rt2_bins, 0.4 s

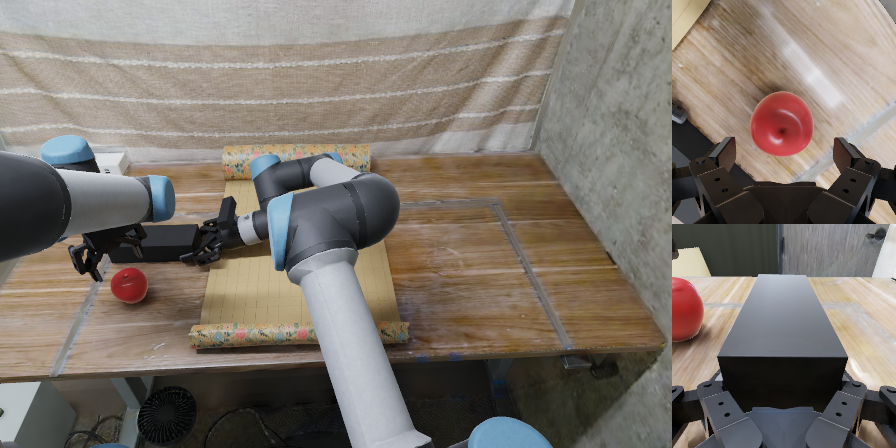R 628 299 20, 3 94 -33, 100 -3 0, 74. L 491 404 105, -1 0 -100, -71 70 0, 85. Camera -203 -12 817, 74 -5 -67, -7 -100 0

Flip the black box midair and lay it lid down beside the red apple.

0 128 128 126 128 128 128 102 128 128 128 128 128 128 0
